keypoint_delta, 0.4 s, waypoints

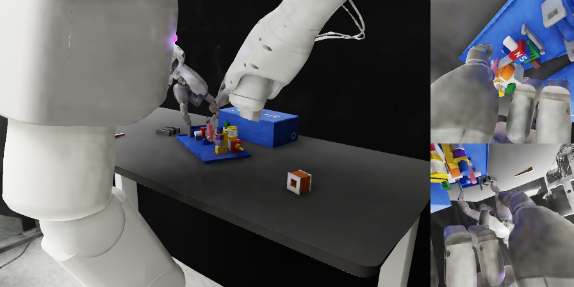R 4 191 947, -43 76 49, -41 32 -85, 28, tips -42 -81 195, -39 -115 195, -19 -80 97, 0 -82 92, 20 -87 81. L -50 259 1095, 4 100 -8, 93 -1 38, 71, tips -53 61 200, -52 144 200, -17 78 100, 1 80 93, 21 82 84. Camera 347, 0 30 95, 100 0 0

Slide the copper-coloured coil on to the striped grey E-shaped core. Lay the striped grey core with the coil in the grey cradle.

R500500500502499504498502496t500500500i500500500m500500500l500500500 L461495552520493472524488444t500501500r500500500
